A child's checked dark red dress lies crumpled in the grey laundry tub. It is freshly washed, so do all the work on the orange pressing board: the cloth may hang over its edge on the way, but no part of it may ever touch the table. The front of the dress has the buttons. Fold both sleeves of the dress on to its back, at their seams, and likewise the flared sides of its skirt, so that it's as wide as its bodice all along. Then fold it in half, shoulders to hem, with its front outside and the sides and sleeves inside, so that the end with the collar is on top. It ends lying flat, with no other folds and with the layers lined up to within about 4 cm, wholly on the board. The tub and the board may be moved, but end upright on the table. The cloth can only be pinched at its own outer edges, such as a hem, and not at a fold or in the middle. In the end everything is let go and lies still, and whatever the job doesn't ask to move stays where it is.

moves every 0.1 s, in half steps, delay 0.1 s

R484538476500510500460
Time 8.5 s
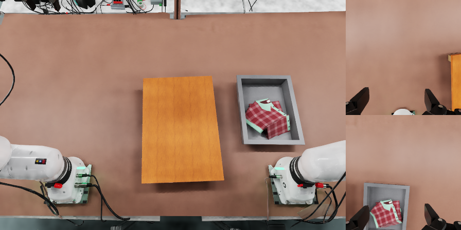C569 R641636414502600502599498510090e638592296 L387642404503599489599495488090e376592295

R468576454500522500460
R452610432500532500460
R444624410500536500465
R444624394502536500483
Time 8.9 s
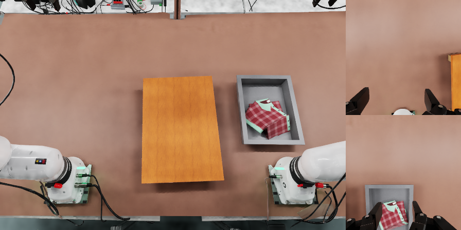C569 R636647411502600500600498500051e638591293 L387642404503599489599495488090e376592295

R446622390504538500487
R450620390506538500500
R450620392506538502500
R450620394504538502500
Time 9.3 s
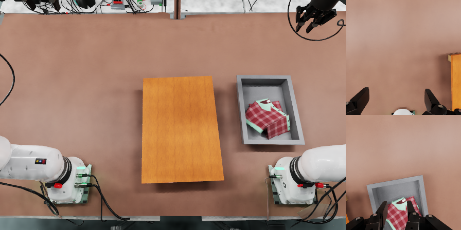C569 R628666399502600499598498482036e637589281 L387642404503599489599495488090e376592295

R448618398504540502500
R446618402504540504500
R444616404506540504500
R444614406506540504500
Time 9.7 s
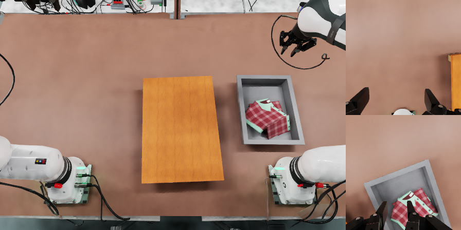C569 R620686387503600498593497464036e636589273 L387642404503599489599495488090e376592295

R446614406506540504500
R446612406506540504500
R448612408506540504500
R450610410506540504500
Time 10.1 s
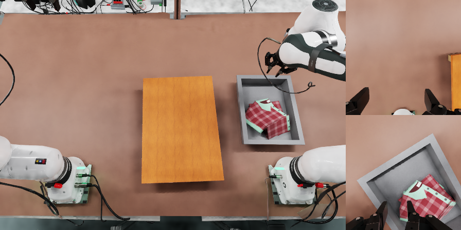C569 R611706375502600498585497448036e635589269 L387642404503599489599495488090e376592295

R450608414506540504500
R458606426504534504500
R464604438504530504500
R474604460502522504500
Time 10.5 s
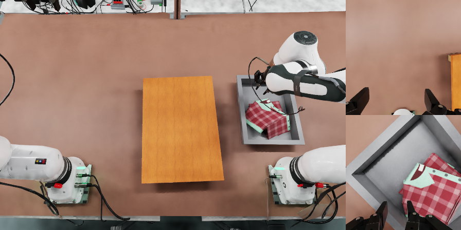C569 R604723362501600500575499434036e633589269 L387642404503599489599495488090e376592295

R480606476500516504500
R486606490498512504500
R488608498498508502500
R494578502498506502500
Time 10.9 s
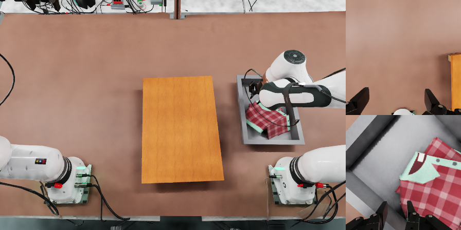C569 R602738358500600501570500429036e631589278 L387642404503599489599495488090e376592295

R498548506
R502520508
R502500514
R502492516
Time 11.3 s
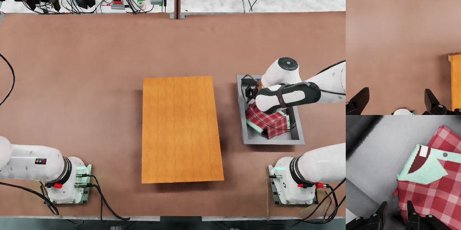C569 R601747356499600498569500428036e630591289 L387642404503599489599495488090e376592295

R502492516
R502494512
R504496506
hold
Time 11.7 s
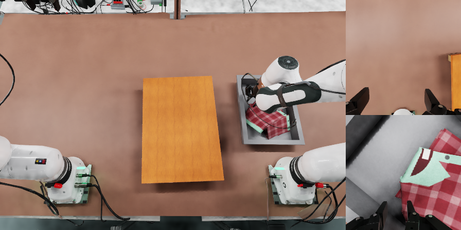C569 R601746358499600500569500427036e630591289 L387642404503599489599495488090e376592295

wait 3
R504502494
R510504492
R516506490
R520508486
R522510484
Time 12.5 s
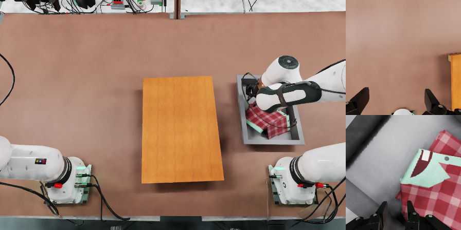C569 R602746358500600500568500427036e630591289 L387642404503599489599495488090e376592295

R518514486
R514516490
R510518492
R508522494
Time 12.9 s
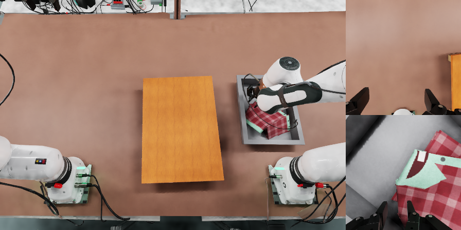C569 R603747357500600500568500427036e630591289 L387642404503599489599495488090e376592295

R506526494
R506530494
R506532494
R506532494
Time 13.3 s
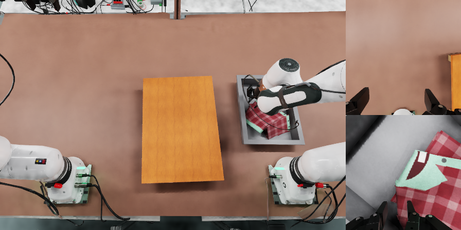C569 R604748357500600500569500427036e630591291 L387642404503599489599495488090e376592295

R506532494
R506530496
R506530496
R506530496
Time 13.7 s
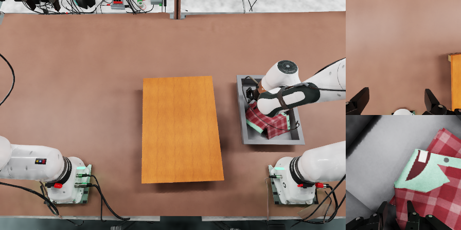C569 R604751357500600500569500427036e630592294 L387642404503599489599495488090e376592295

R504530496
R504532496
R504536494
R504538492
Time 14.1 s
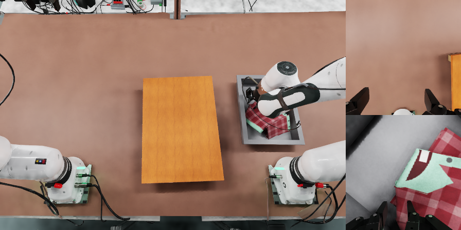C569 R604752358500600502569501427036e630592296 L387642404503599489599495488090e376592295

R502542488
R500500500500500500500
R500500500
hold
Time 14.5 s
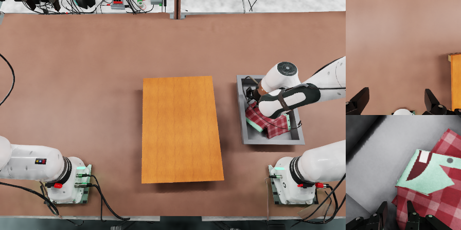C569 R604753359500600503569502427036e630593297 L387642404503599489599495488090e376592295

R502502496
R502498482494500500464
R504494470490500500464
R504494470490500500465
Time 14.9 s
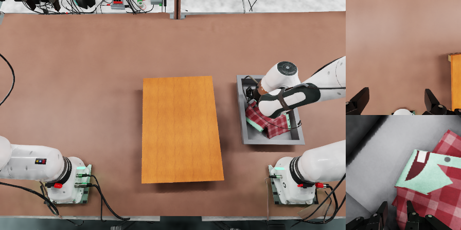C569 R604752359500600503568502427026e630593297 L387642404503599489599495488090e376592295

R502494474492498500483
R502494482496498500489
R502494484498498500489
R504468486498498500489
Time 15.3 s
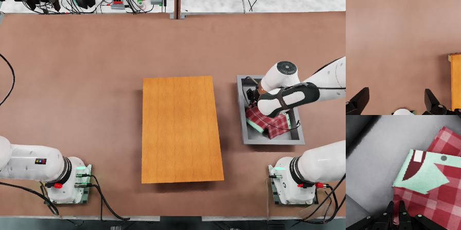C569 R604753358500600500568500427011e630592296 L387642404503599489599495488090e376592295

R504444486
R502444488
R500454492
R498470490
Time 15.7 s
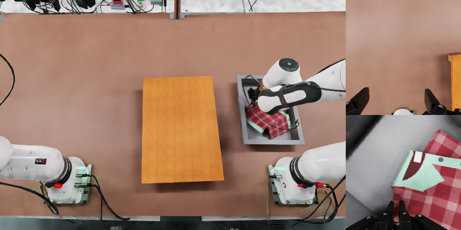C569 R605748357501600499569499427011e630591291 L387642404503599489599495488090e376592295

R498486486
R498496484
R498498484
R500496488
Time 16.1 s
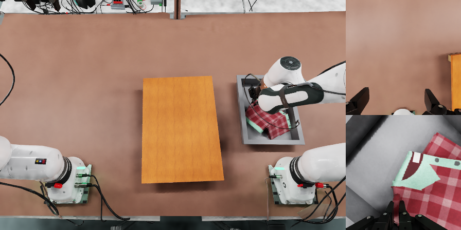C569 R604746357501600499569499428011e630590288 L387642404503599489599495488090e376592295

R500494494
R502494498
R504494500
R504498502
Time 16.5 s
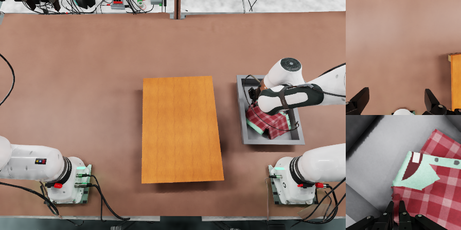C569 R604746356500600499569499428011e630590286 L387642404503599489599495488090e376592295

hold
hold
hold
hold
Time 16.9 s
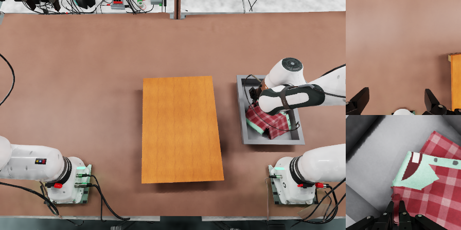C569 R605745356500600500569500428011e630590285 L387642404503599489599495488090e376592295

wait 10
R506458496 L542490482506510496500
R512414490 L584480466510520490500
R518370488 L622470448516528486500
R522336490 L642462430520534482500
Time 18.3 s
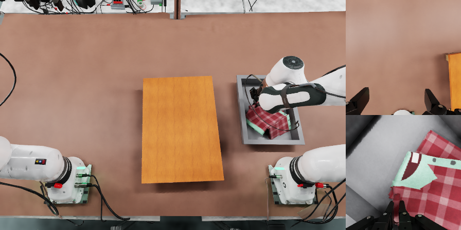C569 R606742354500600497569497428011e631590280 L393641404505599491598494483090e377592294

R524322488506490502490 L642458420522536482500
R524324484508480502490 L638458416522536482500
R520332486506462504490 L632462416522534482500
R516340488504450504490 L632464420522534480500
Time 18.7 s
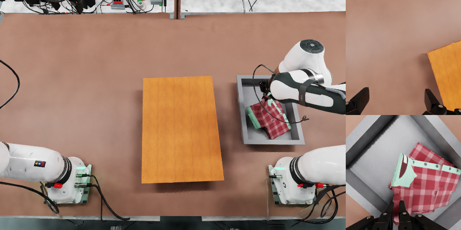C569 R609719353501600496574497433011e635590257 L415635396512599499593489466090e378590284

R514346494502438502490 L632468424520534480500
R516350500500430500490 L632468424520536480500
R518352506500424498490 L632468426520536480500
R520352508500422498490 L632466428520536480500
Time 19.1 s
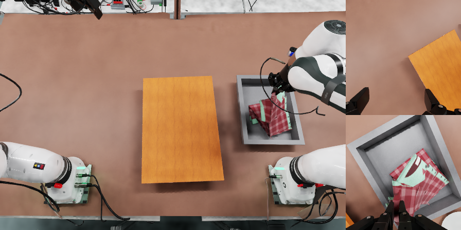C569 R609697350498600495592500460011e641594242 L435630386521598506585485450090e378589274

R522352510500422498490 L632466428520534482500
R524350510500422496490 L632466428520534482500
R524350510502422496490 L632464428520534480500
R524350510502422496490 L632464428520536480500
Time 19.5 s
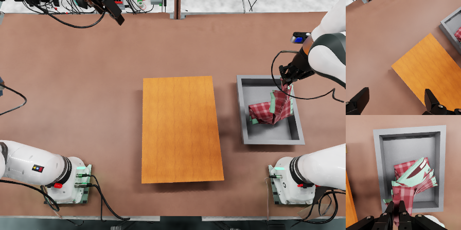C569 R610677350499600492600502502011e646595241 L457625377530595510574484435090e378589270

R524350508502422494490 L630464428520536480500
R524350508502422494490 L628464428520536482500
R524350510502422492490 L630462428520534482500
R522350514502422490490 L630462430520534480500
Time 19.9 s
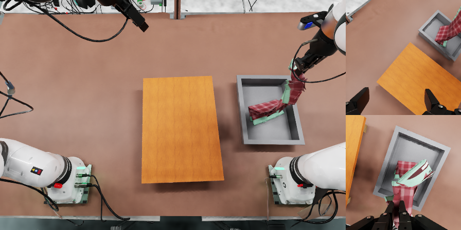C569 R612656349501600492590503543011e650595242 L477620368540591513560485421090e379589268

R522350518502422490490 L632460432520536480500
R518352522500424488490 L634460434518536480500
R518354528500424488490 L638462438518536480500
R516354530500424488490 L644462440516536480500
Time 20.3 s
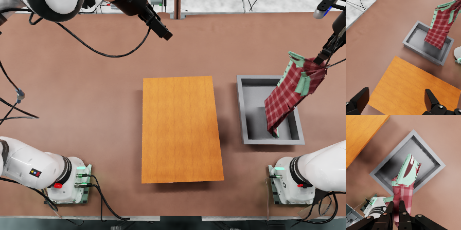C569 R614635346505600494564501577011e653595245 L497615358550585516545490411090e380589267

R514354532500424488490 L648460444516538480500
R512352532500424488490 L652458444514538482500
R512350530500424488490 L654456446514538482500
R510348530500424488490 L656454448516538482500
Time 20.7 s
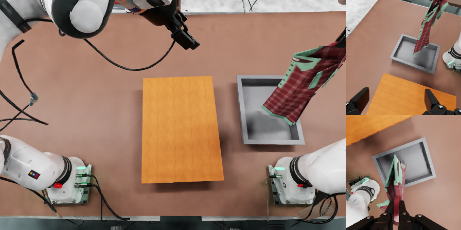C569 R616615346509600497526501596011e653593252 L516611348559580514529496404090e383589270

R506388532502450490490 L612466468512528486500
R502428532502474492490 L570476488508518492500
R502466532502492492490 L532484506506510496500
R504484528502500492490 L514486510506506498500
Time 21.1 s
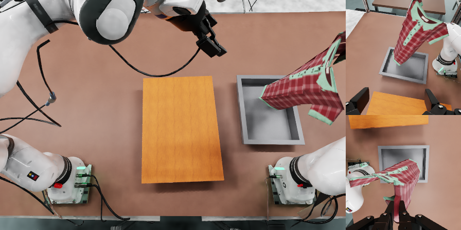C569 R617600347511599499499501600011e651591260 L532608341566575509517497401090e388590276

R506490526502504492490 L508486508506504500500
R506488522504504492490 L506488506506502500500
R504488518504504494490 L506490504
R502492512 L508496502
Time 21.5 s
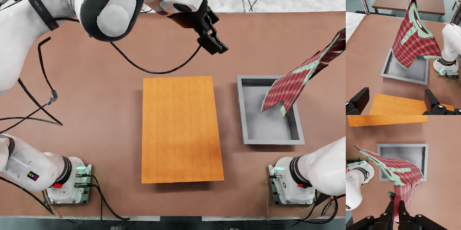C569 R617599349513599500499500600011e649590262 L532606343566574510516500401090e389590277

R500494506 L508500500
L506504498
L504504498
L500502498
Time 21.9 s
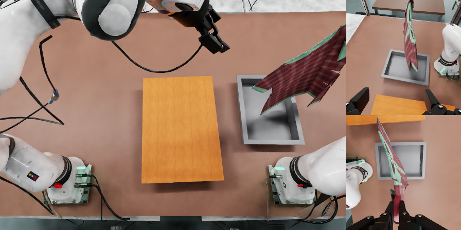C569 R617598350514599500499500600011e648590263 L533606343566574510515500401090e389590278

hold
hold
hold
hold
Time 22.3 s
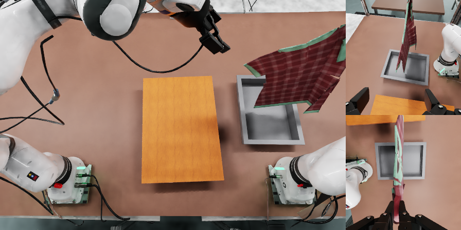C569 R617598350514599500499500600011e648590264 L534606343566574510515500401090e389590278

hold
hold
hold
hold
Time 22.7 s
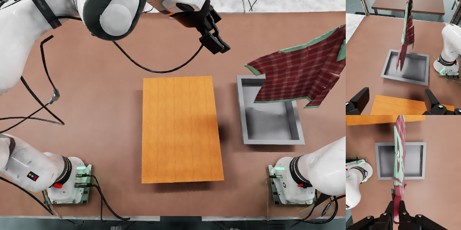C569 R617598350514599501499500600011e648590263 L534606343566574510515500401090e389590278

hold
hold
R502502498
R502502498
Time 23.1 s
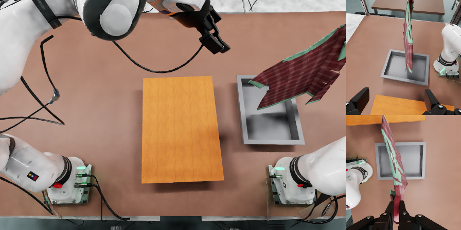C569 R617598350514599501500499600011e648590263 L534606343566574510515500401090e389590278

R502504498
R502504498
R502504498
R502504498
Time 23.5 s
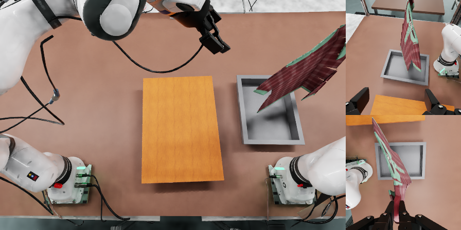C569 R617598350514599501500499600011e648590263 L534606343566574510515500401090e389590278

R502504498
hold
hold
hold
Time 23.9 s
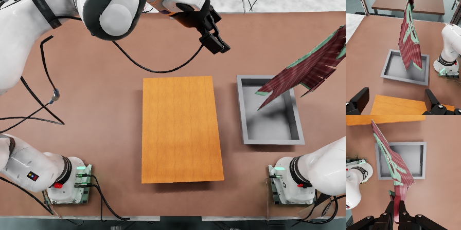C569 R617598350515599500500500600011e648590263 L534606343566574510515500401090e389590278

hold
hold
hold
hold
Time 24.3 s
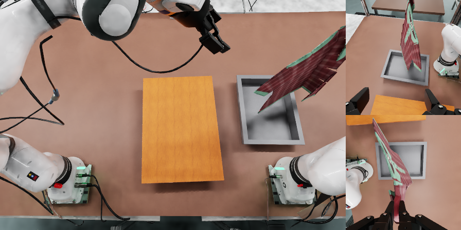C569 R618598350515599500500500600011e648590263 L533606342566574510515500401090e389590278

R498500504
R498500504
R498500504
hold
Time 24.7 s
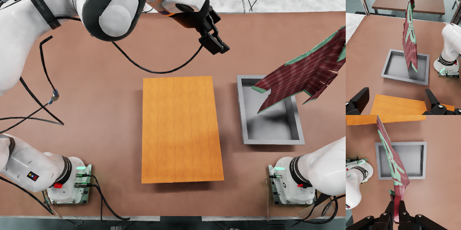C569 R618599350514599500500500600011e649590263 L533606342566574510515500401090e389590278

hold
hold
hold
hold
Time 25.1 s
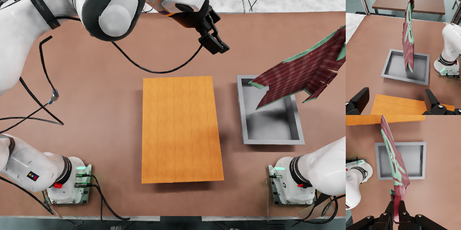C569 R617599350514599501500499600011e649590263 L533606343566574510515500401090e389590278

hold
hold
hold
hold
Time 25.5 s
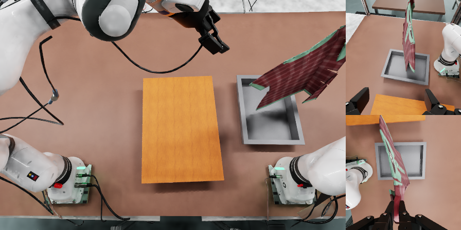C569 R617599350514599501500499600011e649590263 L533606343566574510515500401090e389590278

hold
hold
hold
hold
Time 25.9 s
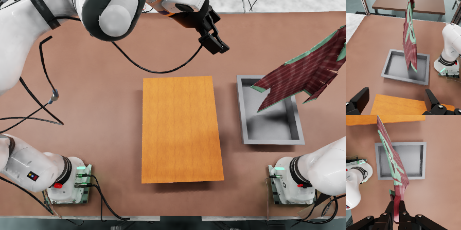C569 R617599350514599501500499600011e649590263 L533606343566574510515500401090e389590278

hold
hold
hold
hold
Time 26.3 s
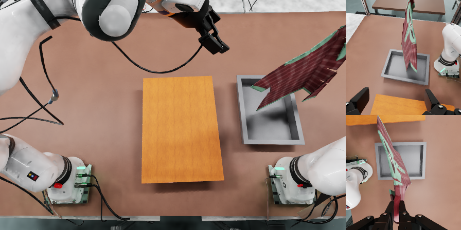C569 R617599350514599501500499600011e649590263 L533606343566574510515500401090e389590278

hold
hold
hold
hold
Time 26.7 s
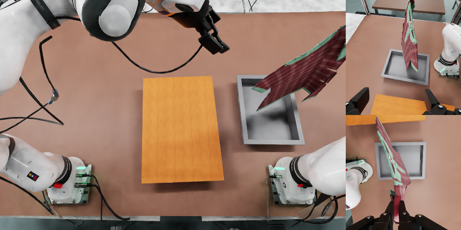C569 R617598350514599501500499600011e649590263 L533606343566574510515500401090e389590278

hold
hold
hold
hold
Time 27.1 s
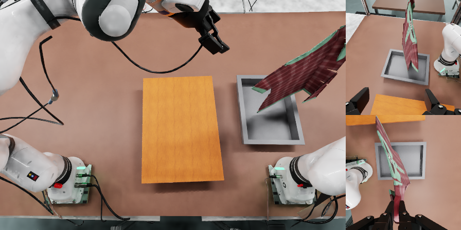C569 R617598350514599501500499600011e648590263 L533606343566574510515500401090e389590278

hold
hold
hold
hold
